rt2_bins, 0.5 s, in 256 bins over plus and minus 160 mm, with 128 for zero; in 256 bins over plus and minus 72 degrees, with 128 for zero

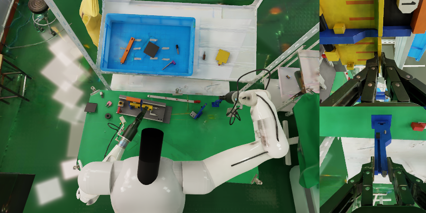R 458 -458 203, 34 0 -94, 0 100 0, 20. L 408 37 144, 85 -52 0, 0 0 100, 5. Camera 40 -42 1347, 30 -1 -95, -1 -100 1

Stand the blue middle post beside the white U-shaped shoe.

0 143 161 127 131 123 141 255 128 128 128 128 128 128 255
